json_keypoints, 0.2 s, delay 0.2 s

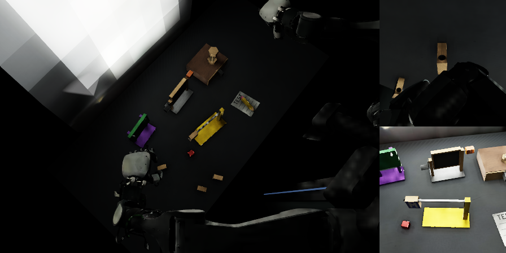R 410 -369 191, 9 18 -98, 89 -46 0, 29, tips -48 -99 66, -48 -44 71, -30 -74 2, -42 -74 -12, -52 -71 -29. L 412 303 88, -31 -48 -82, 84 -54 0, 27, tips 11 -96 78, 11 -43 78, 18 -73 14, 36 -72 6, 55 -70 -2. Camera 239 317 1011, 19 -21 -96, -76 -65 0
{"right": {"points": [398.5, -391.0, 308.4, 387.9, -358.1, 190.9, 431.7, -380.6, 190.9], "thumb": [-48.0, -99.4, 65.9], "index": [-48.1, -44.4, 70.5], "middle": [-29.9, -74.4, 2.2], "ring": [-41.6, -73.6, -11.5], "little": [-52.2, -71.3, -29.4]}, "left": {"points": [448.4, 360.4, 186.1, 431.3, 290.0, 87.7, 391.9, 315.5, 87.4], "thumb": [10.8, -95.8, 77.5], "index": [11.3, -42.6, 78.5], "middle": [18.4, -73.0, 14.5], "ring": [36.4, -72.3, 5.6], "little": [55.3, -70.4, -1.8]}}

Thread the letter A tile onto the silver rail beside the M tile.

{"right": {"points": [398.4, -390.9, 308.1, 385.1, -356.5, 190.7, 434.3, -381.7, 190.7], "thumb": [-48.0, -99.3, 65.9]}, "left": {"points": [448.3, 360.5, 174.8, 434.6, 287.5, 76.5, 387.7, 318.2, 76.3], "thumb": [10.7, -96.2, 77.6], "index": [11.3, -42.1, 78.6]}}
